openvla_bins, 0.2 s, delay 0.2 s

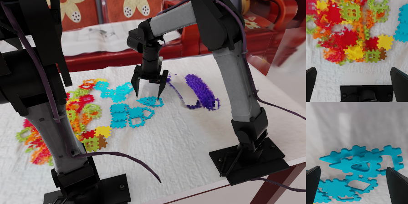R -19 -28 802, -4 75 66, 99 14 -10, 78. L -282 -145 520, -11 38 92, 96 -18 19, 87. Camera 529, 0 -76 -65

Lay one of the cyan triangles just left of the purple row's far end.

128 128 128 128 129 128 230 128 128 128 128 128 128 255
